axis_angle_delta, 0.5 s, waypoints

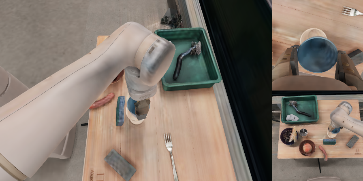R 528 -99 183, -1 0 -100, 22 -98 0, 86. Camera 502 -329 754, 4 45 -89, 100 -7 0

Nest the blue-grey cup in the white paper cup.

position: -0.4 1.2 -4.7; rotation: -0.18 -0.36 0.92 0.7; gripper: 4.5
